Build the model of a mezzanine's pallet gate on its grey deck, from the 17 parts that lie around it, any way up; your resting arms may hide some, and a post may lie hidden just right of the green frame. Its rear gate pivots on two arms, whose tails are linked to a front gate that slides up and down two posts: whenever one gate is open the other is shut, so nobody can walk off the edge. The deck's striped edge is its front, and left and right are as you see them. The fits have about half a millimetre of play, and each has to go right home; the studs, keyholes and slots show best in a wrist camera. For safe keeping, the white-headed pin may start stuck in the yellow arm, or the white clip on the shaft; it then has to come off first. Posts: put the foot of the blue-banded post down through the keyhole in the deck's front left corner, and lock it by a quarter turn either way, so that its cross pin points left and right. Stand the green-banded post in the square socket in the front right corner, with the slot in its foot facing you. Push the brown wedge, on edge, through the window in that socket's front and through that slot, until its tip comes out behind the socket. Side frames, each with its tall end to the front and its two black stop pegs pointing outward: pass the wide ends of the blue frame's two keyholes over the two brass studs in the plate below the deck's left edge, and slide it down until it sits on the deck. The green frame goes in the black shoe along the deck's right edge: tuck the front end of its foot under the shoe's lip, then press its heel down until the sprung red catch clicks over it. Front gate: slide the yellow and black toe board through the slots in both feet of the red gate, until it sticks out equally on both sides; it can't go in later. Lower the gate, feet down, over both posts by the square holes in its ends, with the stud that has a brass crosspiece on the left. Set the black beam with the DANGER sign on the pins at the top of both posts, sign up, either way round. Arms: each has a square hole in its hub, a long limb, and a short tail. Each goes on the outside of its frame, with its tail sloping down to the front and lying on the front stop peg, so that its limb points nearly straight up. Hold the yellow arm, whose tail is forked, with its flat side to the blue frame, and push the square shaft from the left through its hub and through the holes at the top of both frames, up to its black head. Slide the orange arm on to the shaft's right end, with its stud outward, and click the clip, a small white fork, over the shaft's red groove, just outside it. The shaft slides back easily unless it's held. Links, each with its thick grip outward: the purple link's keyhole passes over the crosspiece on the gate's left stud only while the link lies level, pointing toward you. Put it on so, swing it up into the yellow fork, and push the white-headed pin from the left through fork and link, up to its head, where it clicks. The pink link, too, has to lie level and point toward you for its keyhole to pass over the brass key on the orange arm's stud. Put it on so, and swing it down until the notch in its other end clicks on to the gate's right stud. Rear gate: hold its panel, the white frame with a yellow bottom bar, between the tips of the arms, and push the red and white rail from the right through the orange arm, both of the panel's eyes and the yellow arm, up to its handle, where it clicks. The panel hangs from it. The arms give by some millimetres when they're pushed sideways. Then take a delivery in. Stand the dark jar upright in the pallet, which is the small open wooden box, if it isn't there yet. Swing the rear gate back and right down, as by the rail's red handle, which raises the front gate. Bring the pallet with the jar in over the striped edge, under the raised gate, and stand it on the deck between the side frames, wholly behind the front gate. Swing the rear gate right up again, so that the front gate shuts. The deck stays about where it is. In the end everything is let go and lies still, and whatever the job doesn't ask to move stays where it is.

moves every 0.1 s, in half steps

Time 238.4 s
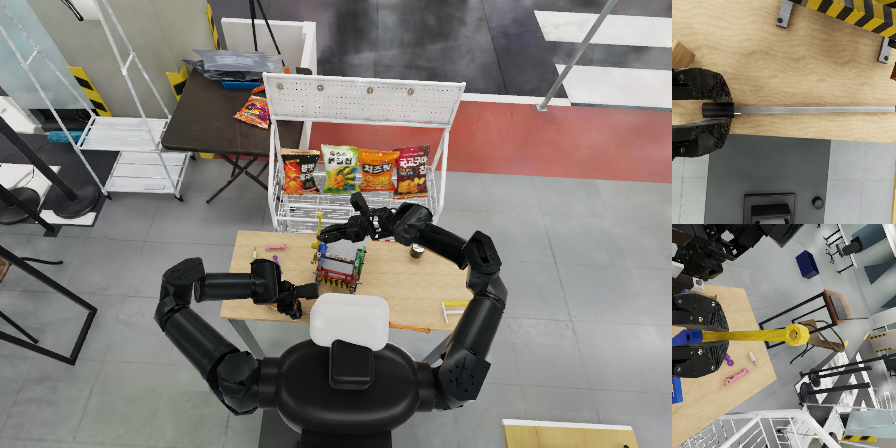C559 R491784409413548505522530593010e601722346 L475848361524597501505499400018e402730333

L500500500500500500484
L500500500500500500484
L500500500500500500484
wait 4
L488462501
L475422499500504500490
L450414515502508500490
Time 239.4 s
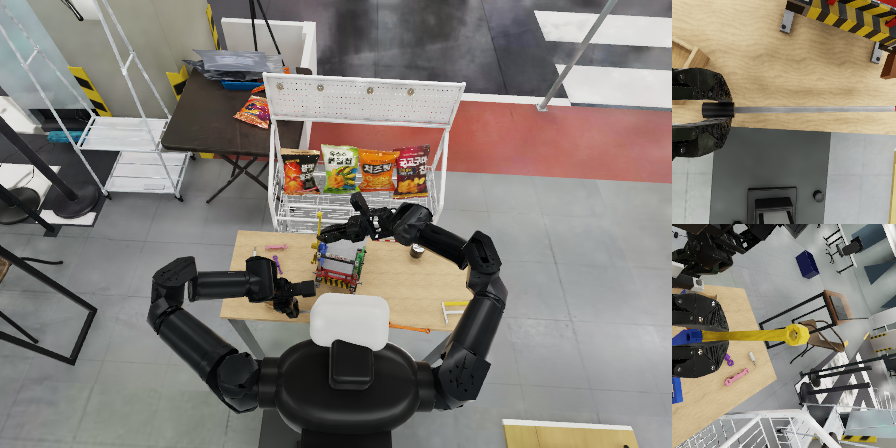C559 R491784409413548505522530593010e601722346 L471839360525597499502498400018e398725330

L430426526502510500490
L418436537500508500490
L422438546500508500490
L426442560502508500490
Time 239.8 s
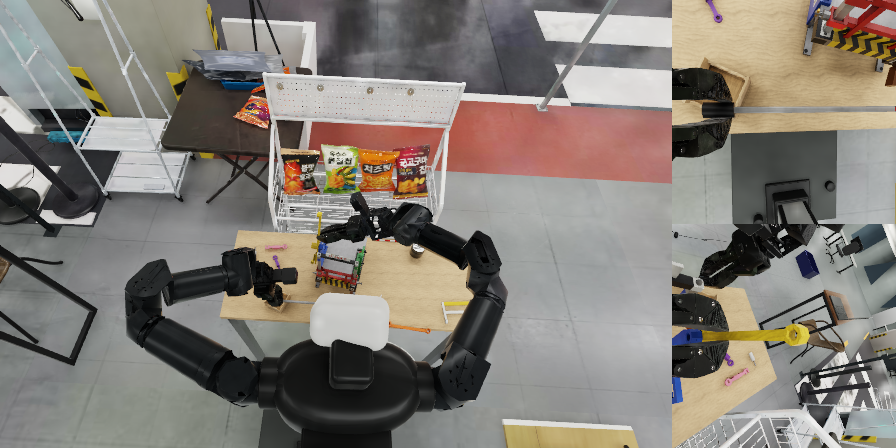C559 R491784409413548505522530593010e601722346 L458827365525597496495497400018e391716322

L429444566502506500490
L438452561502504500490
L449458557502504500490
L458466549500504500490
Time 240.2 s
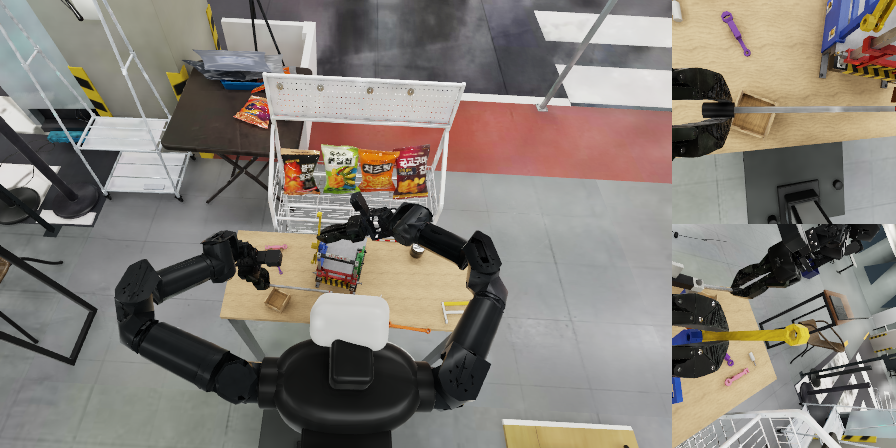C559 R491784409413548505522530593010e601722346 L445817378525597495490497401018e389712319

L459468553500504502490
L460466556500506502490
L463466556
L464468557502504500490
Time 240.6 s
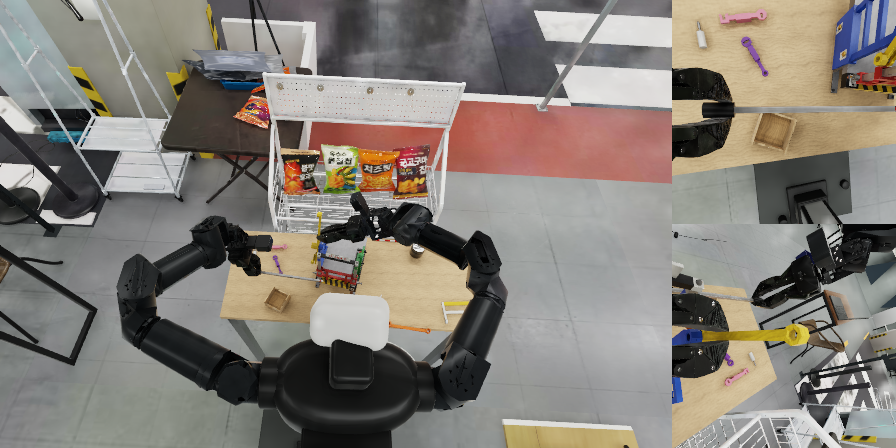C559 R491784409413548505522530593010e601722346 L437811388525597493486497401018e390711321

L466468559
L466470559500504500490
L468470559
L469470560500504500490
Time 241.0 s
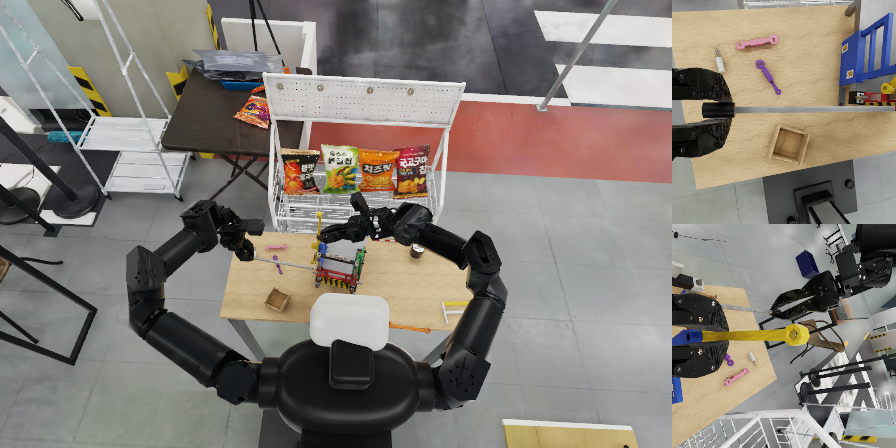C559 R491784409413548505522530593010e601722346 L430805400525597492483497402018e395710327

L470472558
L472476558500504500490
L475478553
L478482546
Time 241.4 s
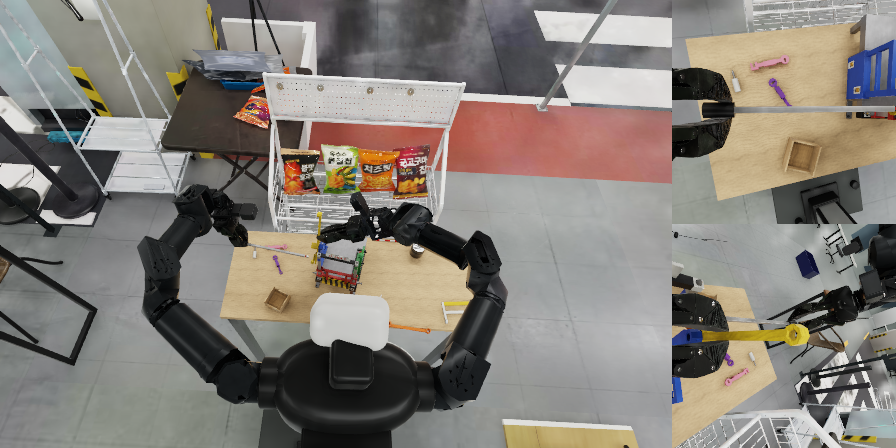C559 R491784409413548505522530593010e601722346 L424800411524597491480496402018e401711335

L484486537500502500490
L490492521
L502492518
L506490517
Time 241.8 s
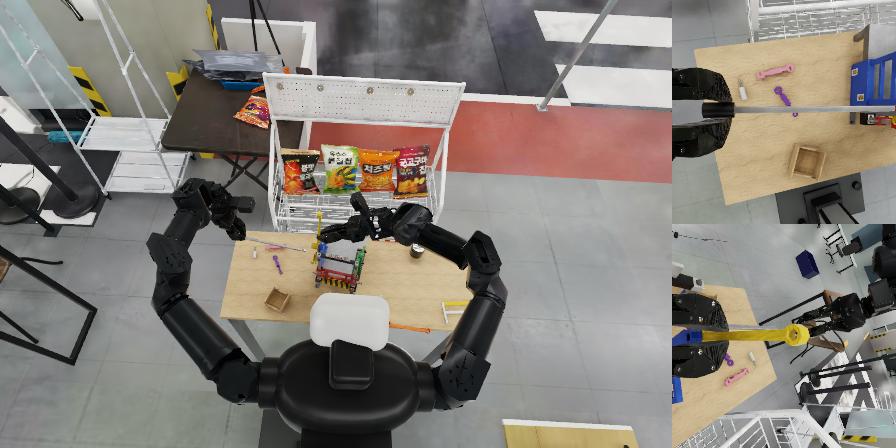C559 R491784409413548505522530593010e601722346 L423798415524597491479496402018e406713339

L508490519
L506492515500502498490
L507494513
L507494513
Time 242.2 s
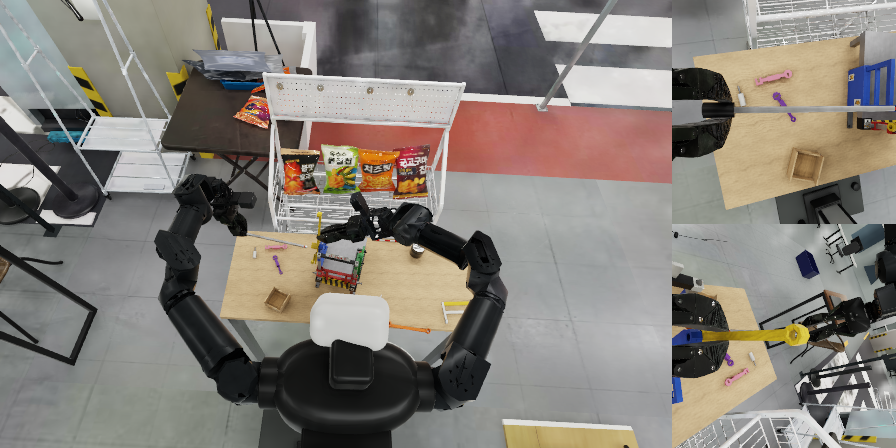C559 R491784409413548505522530593010e601722346 L424797418525597491479496402018e410714342

L507494513
L505494513
L504496507
hold
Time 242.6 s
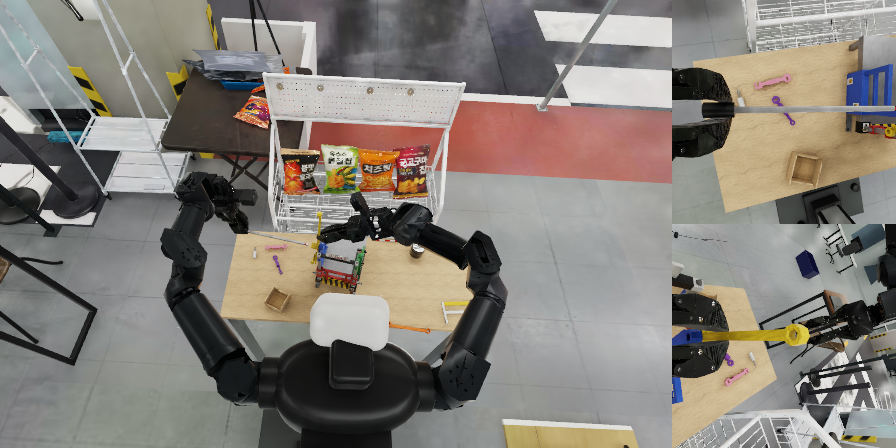C559 R491784409413548505522530593010e601722346 L425796420525597491478496402018e413715344

hold
hold
hold
hold
hold
R500498502
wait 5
L506500501
L511500502498502500490
L515498501
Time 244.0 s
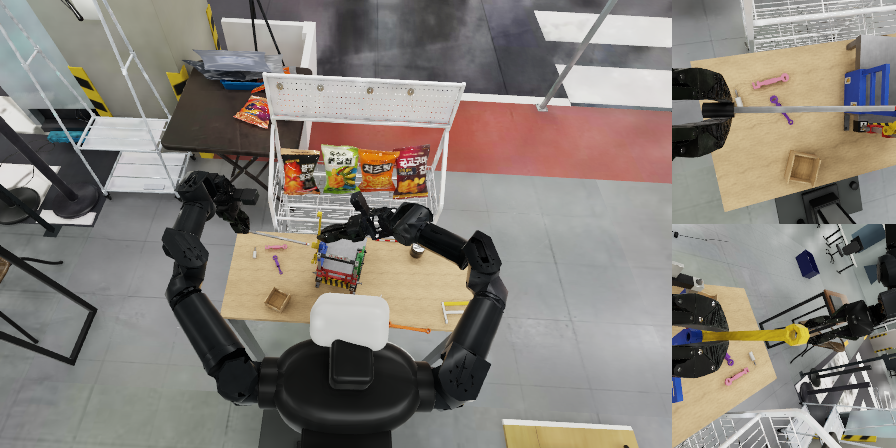C559 R492784410413548505522530593010e601722346 L426796420525596490478495403018e414715345

L511500502
hold
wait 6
R498500500
hold
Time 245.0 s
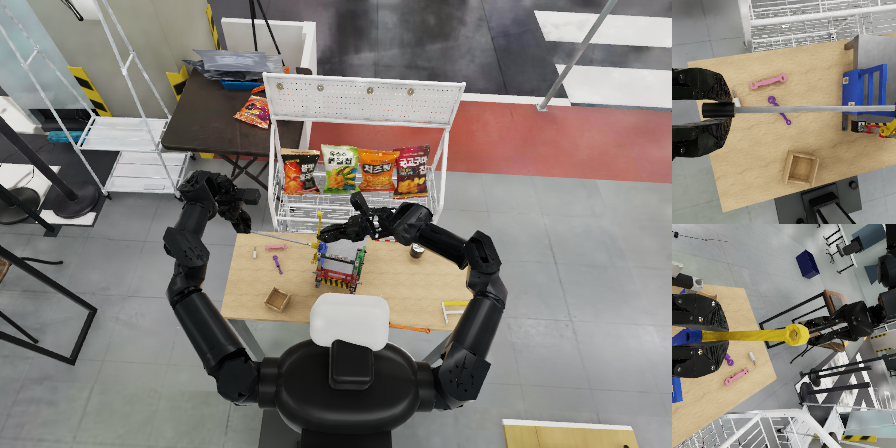C559 R491784410413548505522530593010e601722346 L427796420525596490477495403018e414715345

hold
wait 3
L502498500
hold
L504498499
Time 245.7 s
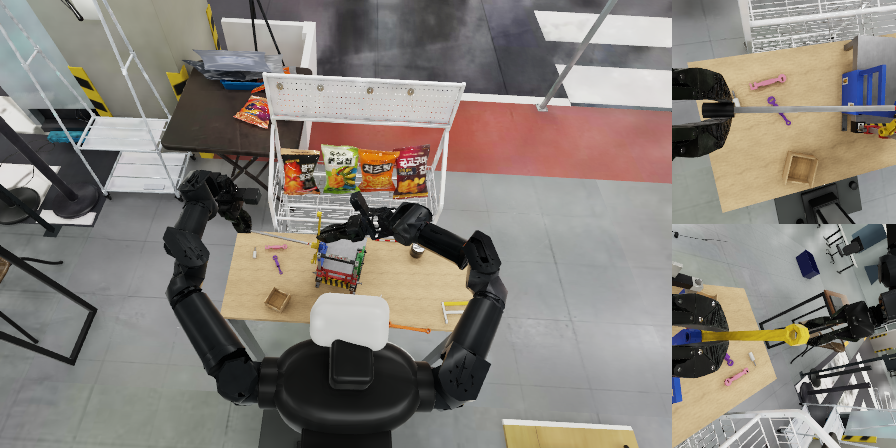C559 R491784410413548505522530593010e601722346 L427796421525596490478495403018e414715345

L504500499
L506500499
L505500497
L509500496
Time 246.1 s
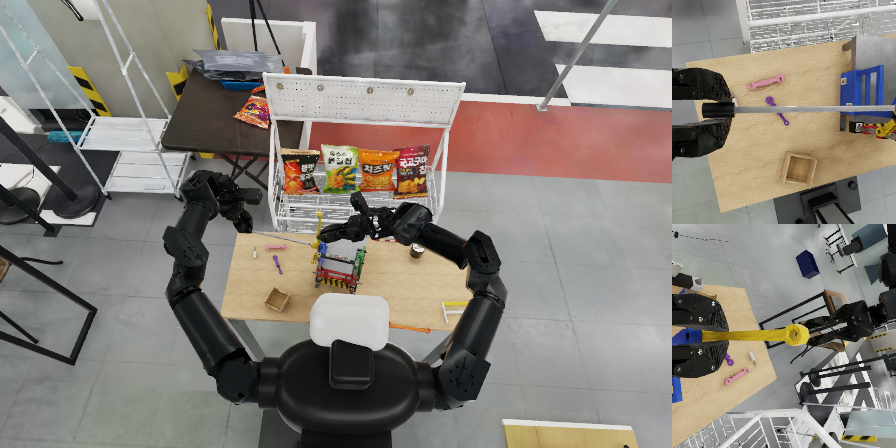C559 R491784410413548505522530593010e601722346 L429796420524596490478495403018e414714345

L511500495
L512500497
L514500497
L514500497
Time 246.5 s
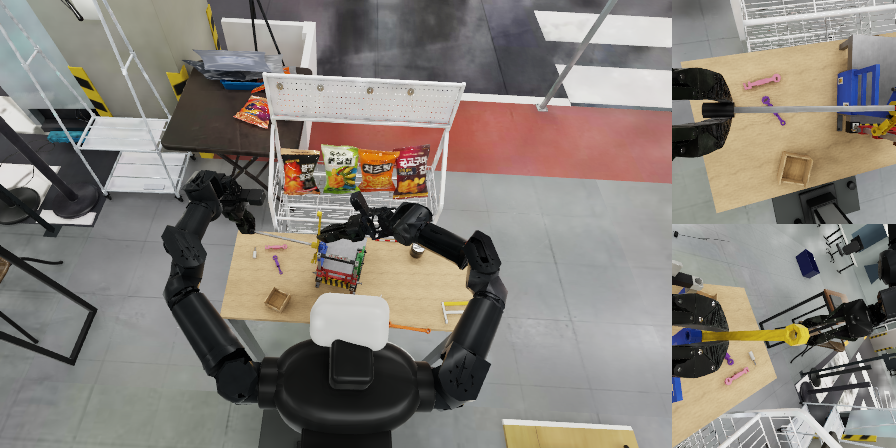C559 R491784410413548505522530593010e601722346 L431796420524596490478495403018e413713344

L512498497
L510498498
L512500497
L512500497
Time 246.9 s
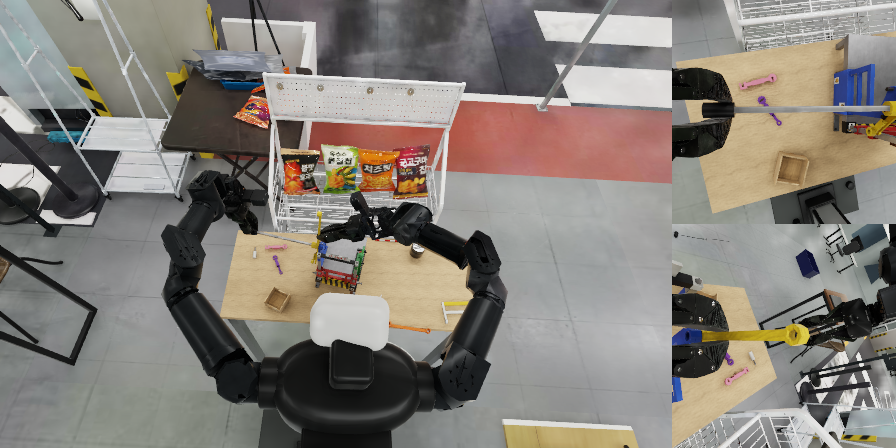C559 R491784410413548505522530593010e601722346 L433796419524596490478495403018e412712344

L512498497
L512498497
L514500497
L514500497
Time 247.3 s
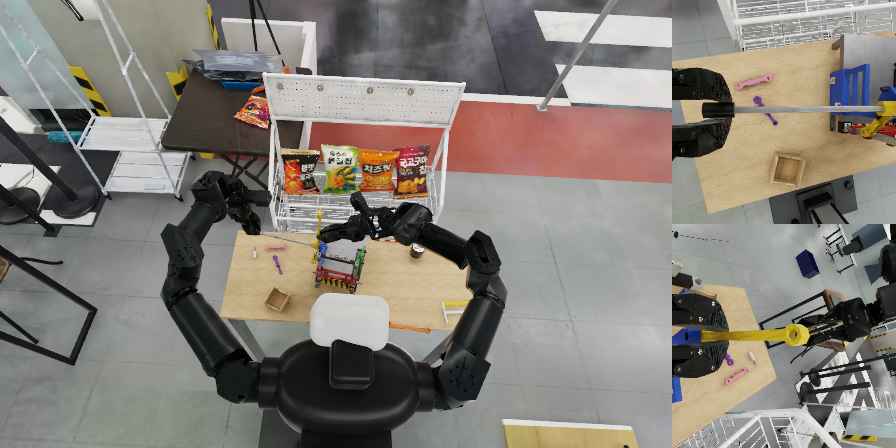C559 R491784410413548505522530593010e601722346 L436796419524596490478495403018e412711343

L514498497
L514498497
L516500496
L514500497
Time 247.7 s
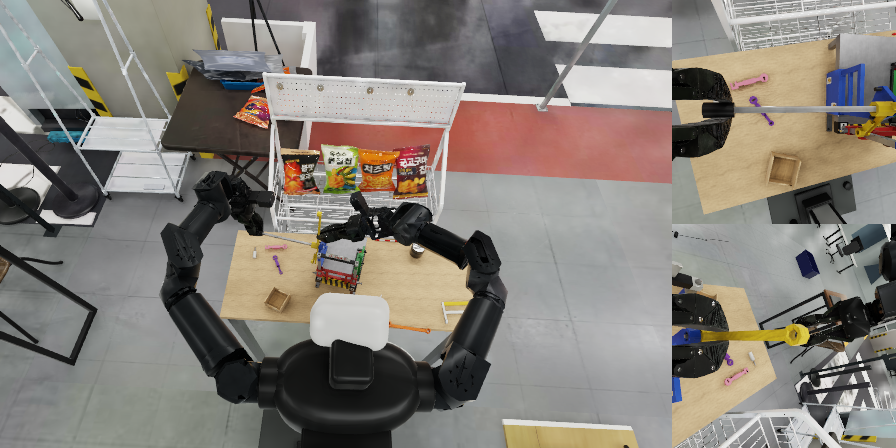C559 R491784410413548505522530593010e601722346 L439796418524596490478495403018e411711343

L512500497
L512498497
L514498497
L512498497
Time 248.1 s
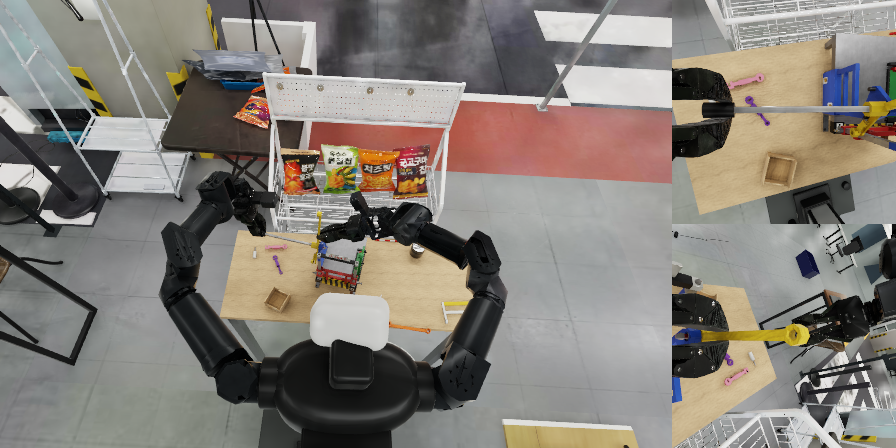C559 R491784410413548505522530593010e601722346 L441796417524596490477495403018e411710343

L512500497
L514500497
L514498497
L514498497
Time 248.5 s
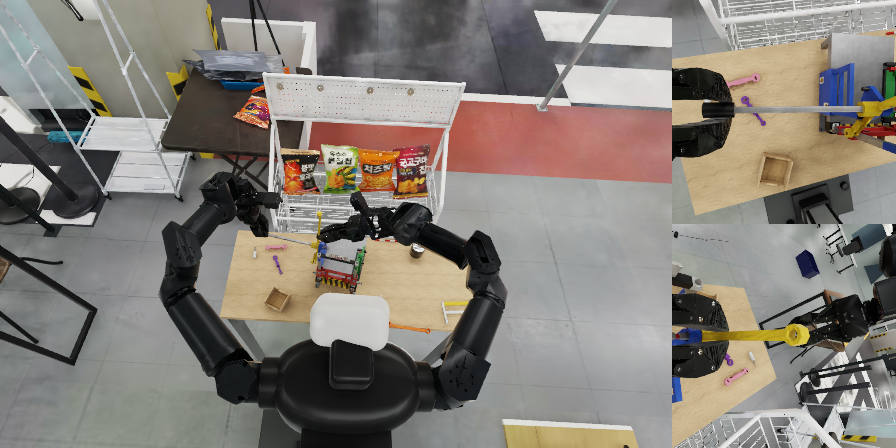C559 R491784410413548505522530593010e601722346 L444796417524596490478495403018e411709343

L514498497
L514500497
L514500499
L514498499
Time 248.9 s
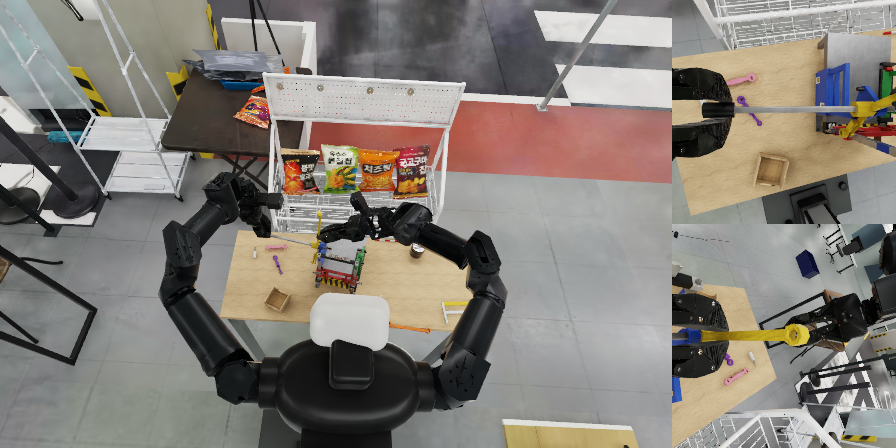C559 R491784410413548505522530593010e601722346 L446796416524596489478495403018e411709343

L514498499
L516498498
L518498498
L516498498
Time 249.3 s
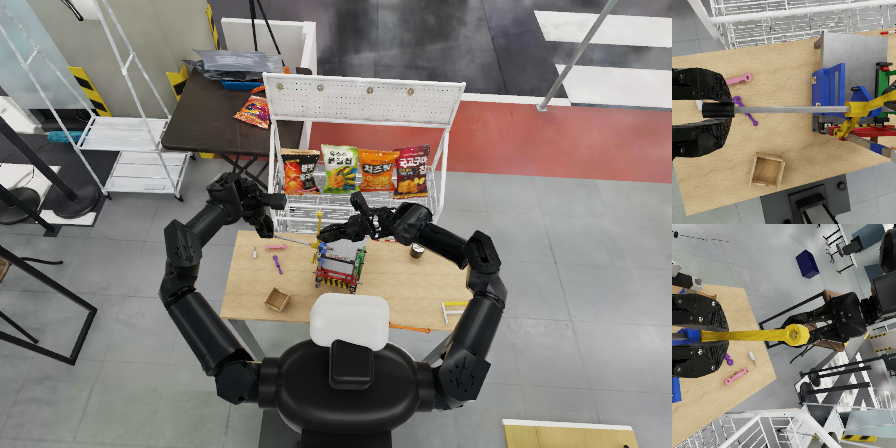C559 R491784410413548505522530593010e601722346 L448796416524596489478495403018e412708343

L516498498
L516500496
L516500498
L516498498
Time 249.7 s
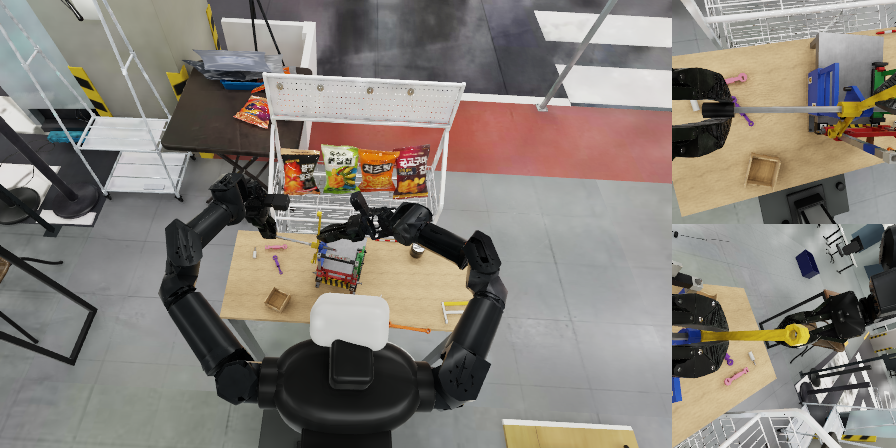C559 R491784410413548505522530593010e601722346 L451796415524596489478495403018e412708343

L516498498
L516498498
L516498498
L516498496
